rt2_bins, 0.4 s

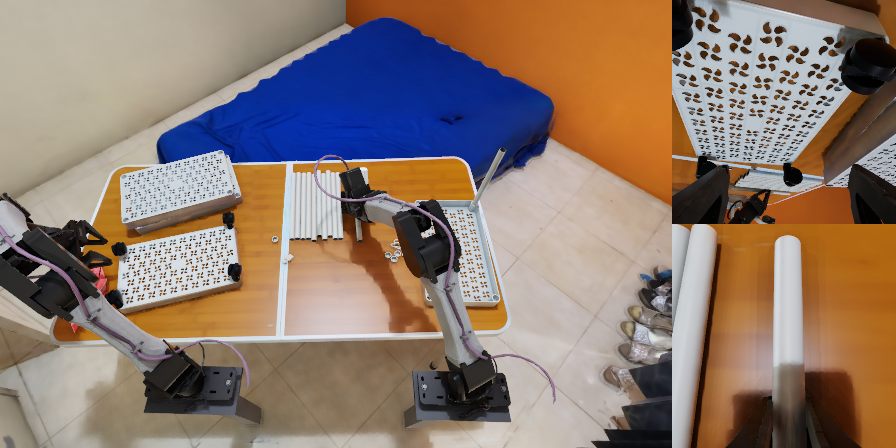R 546 -73 14, 66 5 -75, 7 -100 0, 15. L 277 555 150, 25 -43 -87, 87 49 1, 61. Camera -137 -37 947, 53 2 -85, 2 -100 -1

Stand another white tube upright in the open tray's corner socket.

0 97 102 167 153 154 105 255 128 128 128 128 128 128 80
